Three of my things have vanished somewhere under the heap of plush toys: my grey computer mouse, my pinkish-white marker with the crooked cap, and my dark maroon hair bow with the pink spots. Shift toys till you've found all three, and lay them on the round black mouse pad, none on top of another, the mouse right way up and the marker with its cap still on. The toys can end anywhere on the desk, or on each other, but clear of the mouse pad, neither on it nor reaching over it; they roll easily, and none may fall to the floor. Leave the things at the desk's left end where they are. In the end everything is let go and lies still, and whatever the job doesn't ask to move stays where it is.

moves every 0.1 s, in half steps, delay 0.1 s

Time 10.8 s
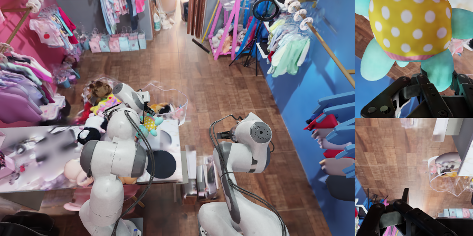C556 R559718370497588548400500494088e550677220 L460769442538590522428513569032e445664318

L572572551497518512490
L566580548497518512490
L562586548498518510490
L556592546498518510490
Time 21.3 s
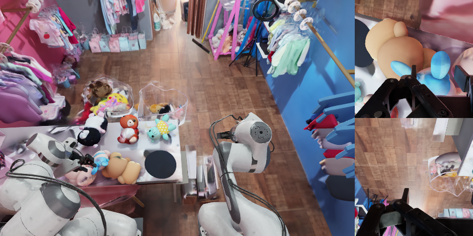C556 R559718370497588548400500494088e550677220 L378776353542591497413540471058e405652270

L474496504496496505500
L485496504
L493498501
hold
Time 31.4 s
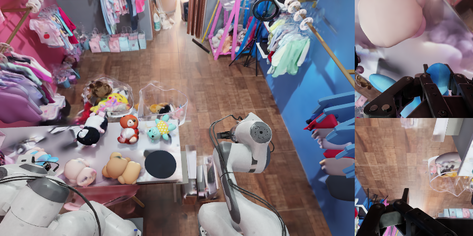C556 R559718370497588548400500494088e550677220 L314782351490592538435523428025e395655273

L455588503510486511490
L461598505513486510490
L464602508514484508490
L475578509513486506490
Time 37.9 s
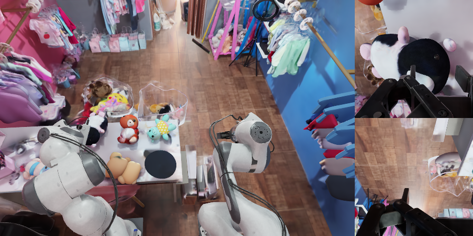C556 R559718370497588548400500494088e550677220 L362772403509589545478546414060e417652297

L543502536495490487500
L542506533496490485500
L542508533496490485500
L531510524497492488500
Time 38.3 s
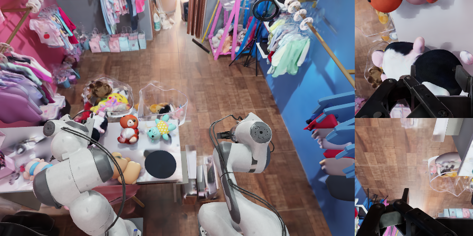C556 R559718370497588548400500494088e550677220 L368770409512588545482547413060e421653301

L524518519496492489505
L519524517496494489505
L518526514495494491500
L514526513495494491500
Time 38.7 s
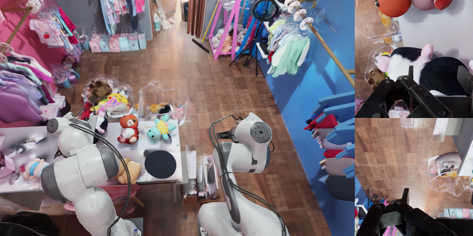C556 R559718370497588548400500494088e550677220 L371771412513588546485547413066e424654304

L514526513497496492500
L514526513497496492500
L512526512497496492500
L511526509497498492500
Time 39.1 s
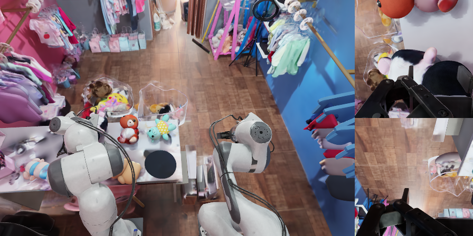C556 R559718370497588548400500494088e550677220 L373772414514588545487547413065e427655307

L508522506498498495500
L507518503
L506516501
L505514498499500493500
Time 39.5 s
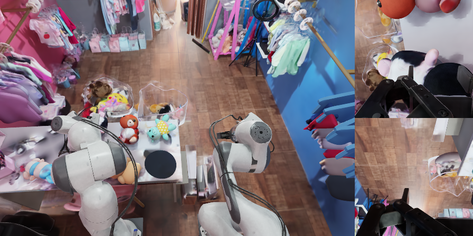C556 R559718370497588548400500494088e550677220 L373774415513588545487546412065e428656309

L505514498499500493500
L505514498499500493500
L504512500
L503510499
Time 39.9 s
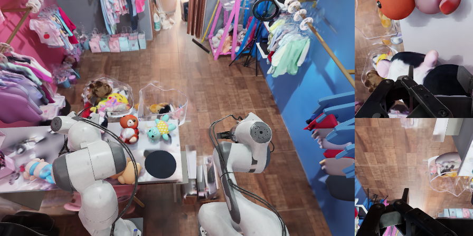C556 R559718370497588548400500494088e550677220 L374775415516588545489546412065e429657310

L502506501
hold
hold
hold
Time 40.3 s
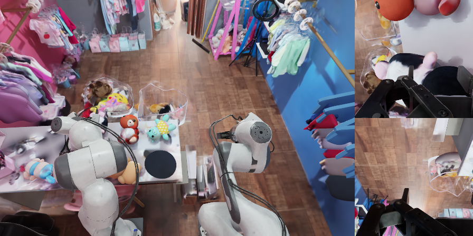C556 R559718370497588548400500494088e550677220 L374776415516588544489546412065e429657311

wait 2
L502512505
L504528511
L507548518503500499500
L505566524502502501500
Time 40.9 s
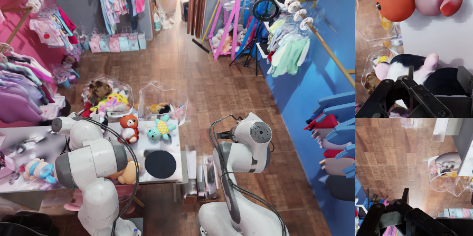C556 R559718370497588548400500494088e550677220 L375777416517587545489547413065e429658313

L504568526
L502564527
L498550525
L499538523
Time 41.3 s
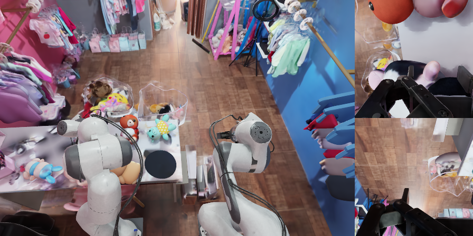C556 R559718370497588548400500494088e550677220 L377786419518587546489548413065e431663320

L497524516
L495514511
L495506507
L496502505
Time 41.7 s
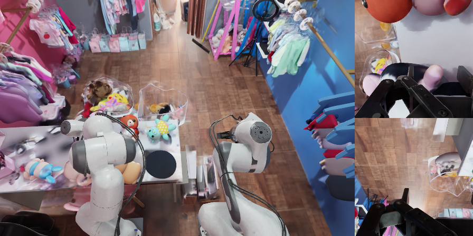C556 R559718370497588548400500494088e550677220 L377791422517588545488547413065e433666325

hold
hold
L499500502500500500460
L500500500500500500460
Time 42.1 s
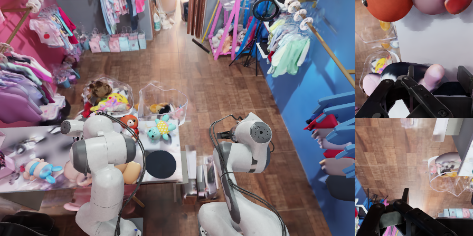C556 R559718370497588548400500494088e550677220 L376791422517587545488548413062e433667326

L500500500500500500460
L500500500500500500460
L500500500500500500460
L500500500500500500470
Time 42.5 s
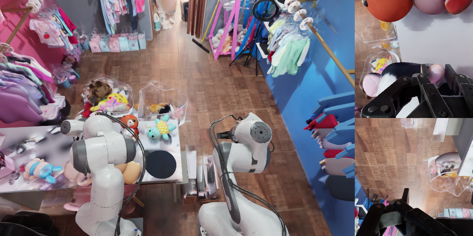C556 R559718370497588548400500494088e550677220 L376791422517587545488548413027e433667326

L498500499500500500476
L499500497500500500478
L499500497500500500478
L499500497500498500479
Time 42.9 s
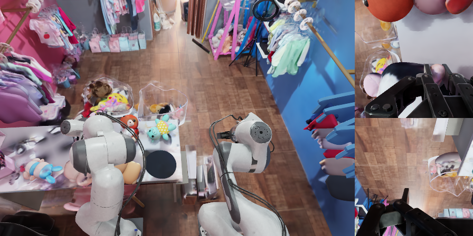C556 R559718370497588548400500494088e550677220 L376791422517587546488548413021e433667325

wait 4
L501494498
L501488498
L501476498
L501464498
L497438497
L495416496
L483406488
L470406483504498495490
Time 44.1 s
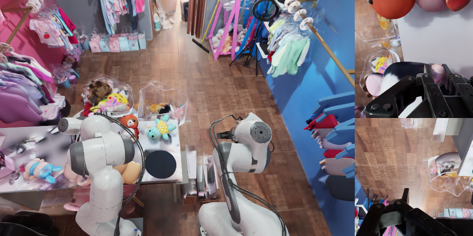C556 R559718370497588548400500494088e550677220 L374784422516588545488547412021e431664322

L479430482504498495490
L494454484502500494490
L509474489
L517484492
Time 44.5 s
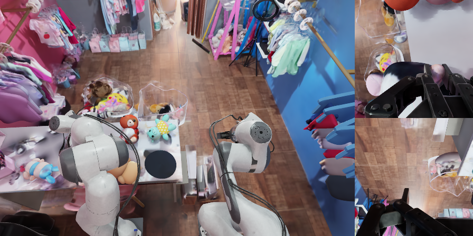C556 R559718370497588548400500494088e550677220 L369777420516587547489549413021e429661318

L515486496
L513486495
L512486497
L510488498
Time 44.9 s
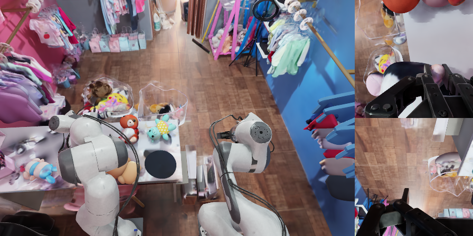C556 R559718370497588548400500494088e550677220 L370776420517587546489548413021e428660316

L505492498
L501496498
hold
hold
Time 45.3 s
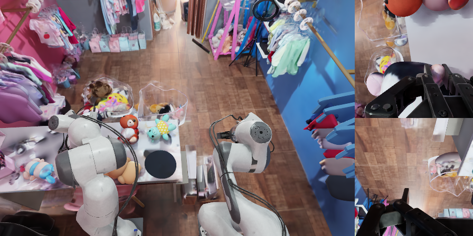C556 R559718370497588548400500494088e550677220 L371775420518587546489549413021e427659315

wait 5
L472500490503500499490
L448500480
L424502469503500497490
L410502466506502496490
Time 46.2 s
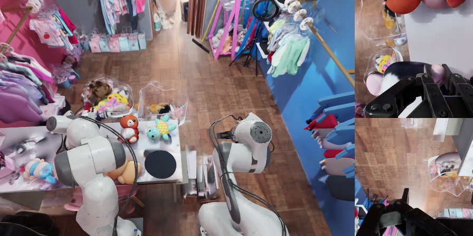C556 R559718370497588548400500494088e550677220 L367775417519587547491549413021e426659315

L408502467506502496490
L407502473508502497490
L409504478507502499490
L410506481507502499490
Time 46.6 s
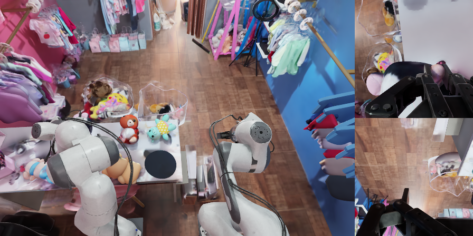C556 R559718370497588548400500494088e550677220 L354775409521585548493550414021e420659316

L411510483507502499490
L410512485507502499490
L410512485507504499490
L409512485507504499490
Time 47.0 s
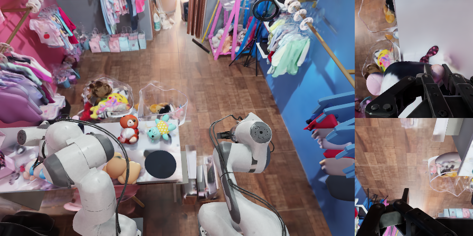C556 R559718370497588548400500494088e550677220 L342775404523584550494552415021e415661318

L408518486507502499490
L410522487507502499490
L434522497506502501490
L446536503506504501490
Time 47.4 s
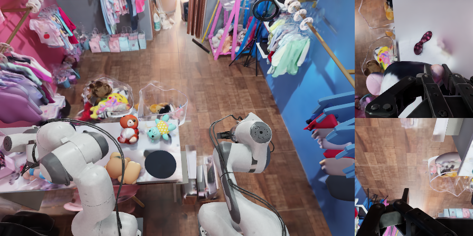C556 R559718370497588548400500494088e550677220 L331776399524583551496553415021e411664321

L459546509506504501490
L464550508506504501490
L470542509506502501490
L477538512506502501490
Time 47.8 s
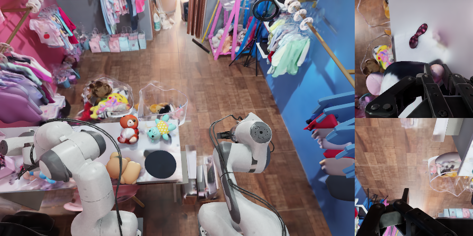C556 R559718370497588548400500494088e550677220 L326780397525582551495554416021e407668325

L485534515506502501490
L488532517506502501490
L489528515506502501490
L487528514506502501490
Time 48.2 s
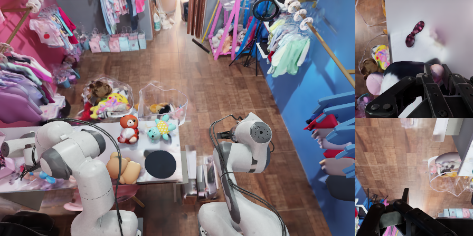C556 R559718370497588548400500494088e550677220 L325784397525582551496553416021e406670327

L486526513506502501490
L486528513506502501490
L486522512506502501490
L486522512506502501490
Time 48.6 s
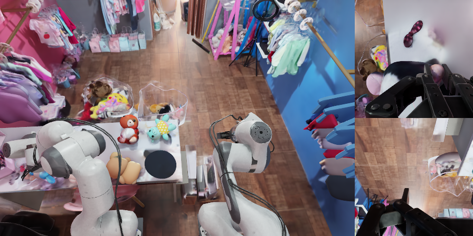C556 R559718370497588548400500494088e550677220 L325787397525582551496553415021e405671329

L488520512508502501490
L488516512508502501540
L488514512506502501540
L488512512506502501540
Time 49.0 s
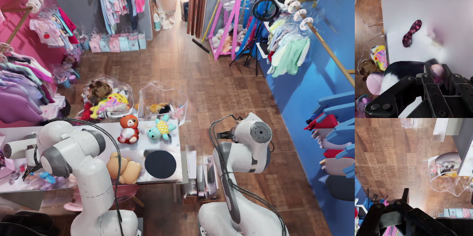C556 R559718370497588548400500494088e550677220 L325788398525582551495554416031e405672329

L489512510506502501534
L492514509506502501524
L494516504504502500515
L495514502502500501505
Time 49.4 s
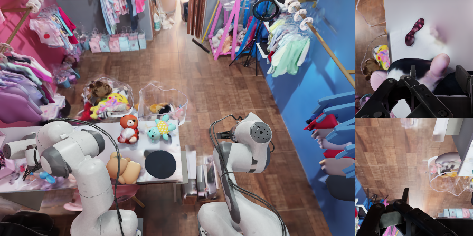C556 R559718370497588548400500494088e550677220 L324788399525581553495556417062e404672329

L496510500
L497504501
hold
hold
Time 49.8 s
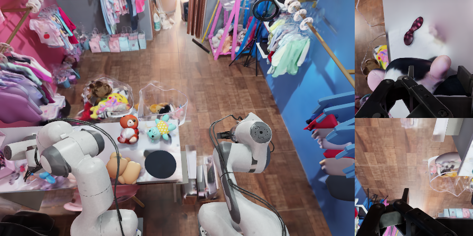C556 R559718370497588548400500494088e550677220 L324790399525581553495556417065e403674330

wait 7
L496482489
L491468481
L491450475
L497434471
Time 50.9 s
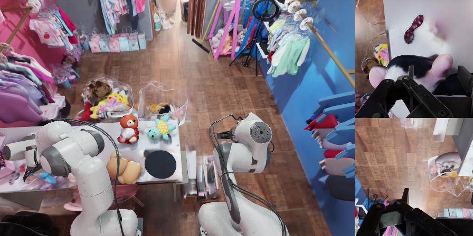C556 R559718370497588548400500494088e550677220 L321788398524581554495556418065e403672329

L516436483492508508500
L536442498486514513500
L557462525481518520500
L571478544476520525500
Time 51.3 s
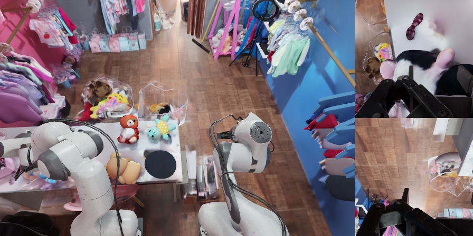C556 R559718370497588548400500494088e550677220 L321780397522584550487554417065e405669326

L575494552476518526500
L573502553475518528500
L566508548477518529495
L561512546477518529495
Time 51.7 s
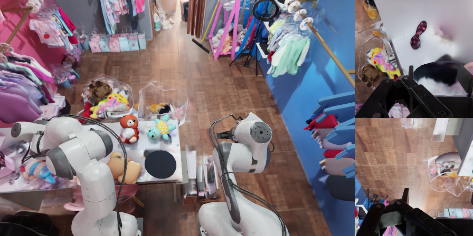C556 R559718370497588548400500494088e550677220 L333778409513591538468540414064e415667327

L553522543475518533495
L550532541472520536500
L542548540471520537500
L534558538471520537500
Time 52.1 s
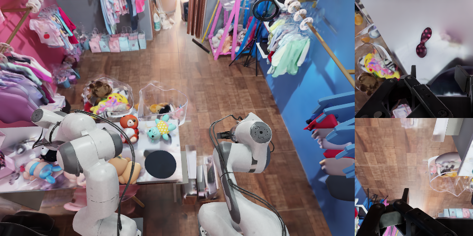C556 R559718370497588548400500494088e550677220 L341780416504596529454528415059e422669329

L520564535473518536500
L511562531478514532500
L504556526482510527500
L497538516485506520500
